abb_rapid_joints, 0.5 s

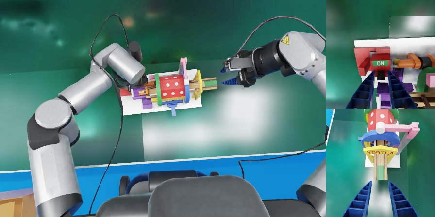R joints -62 -66 63 -70 61 -68 3, 420 -217 190, -3 55 -84, 100 7 0, 34. L joints -73 34 -78 -61 80 70 43, 437 125 78, 0 0 -100, 5 -100 0, 24. Camera 184 21 1071, 15 -1 -99, -6 -100 0
T_ROB_R: MoveAbsJ [-61.9,-65.6,62.9,-70.0,61.4,-68.1,2.9], vmax, fine, tool0;
T_ROB_R: g_MoveTo 34.4;
T_ROB_L: MoveAbsJ [-72.8,33.7,-78.2,-61.1,79.8,69.9,42.8], vmax, fine, tool0;
T_ROB_L: g_MoveTo 24.4;

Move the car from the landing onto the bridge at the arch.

T_ROB_R: MoveAbsJ [-69.1,-67.3,65.5,-86.4,68.5,-65.5,22.1], vmax, fine, tool0;
T_ROB_R: g_MoveTo 34.7;
T_ROB_L: MoveAbsJ [-75.1,37.3,-77.0,-66.3,81.1,73.0,41.3], vmax, fine, tool0;
T_ROB_L: g_MoveTo 23.3;
